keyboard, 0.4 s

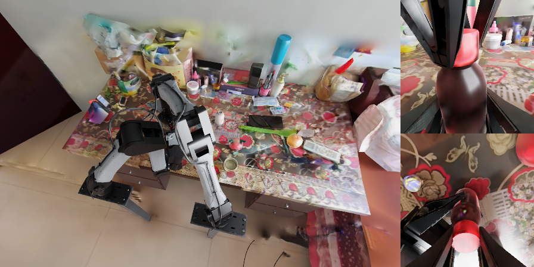R -123 707 494, 1 100 0, 53 -1 85, 28. L -122 768 495, -10 6 99, 100 2 10, 42. Camera 809, 0 85 53, 100 0 0

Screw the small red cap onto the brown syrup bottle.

R> q1 x7 L> x42
